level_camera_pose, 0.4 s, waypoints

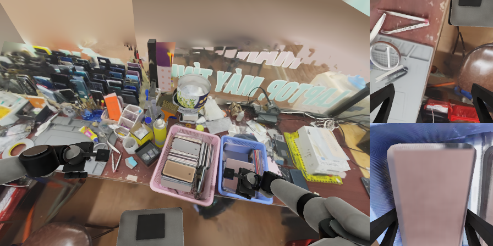R 318 731 149, -7 100 3, 33 -1 94, 73. L -344 632 199, -3 100 3, 10 3 -99, 89. Camera 814, 7 83 55, 100 -8 0
R579683287493600503533499594073 L414658300497600503510503401089

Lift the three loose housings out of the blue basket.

R579684288493600504533498594073
